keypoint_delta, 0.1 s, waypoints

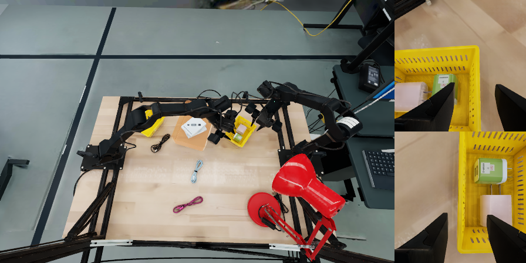R 290 827 416, -34 91 -25, -80 -14 58, 30. L 162 827 365, 64 69 -33, -59 16 -79, 33. Camera 928, 0 91 42, 100 0 0

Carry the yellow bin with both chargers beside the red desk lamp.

R500511497496500502503501497 L502512499504499504499500496
